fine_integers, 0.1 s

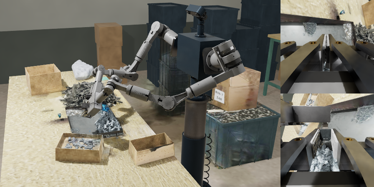R 620 -18 99, 39 70 -60, 26 -71 -65, 21. L 655 -3 107, 27 -70 -66, -26 -71 65, 1. Camera 942 1674 845, -32 -88 -34, -94 35 0
61955,-1776,9890,-22831,-1180,-6078,2087,65499,-311,10736,23258,-1846,4502,68

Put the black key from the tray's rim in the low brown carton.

61990,-1778,9903,-22826,-1173,-6090,3428,65434,-492,10908,23218,-1845,4489,0
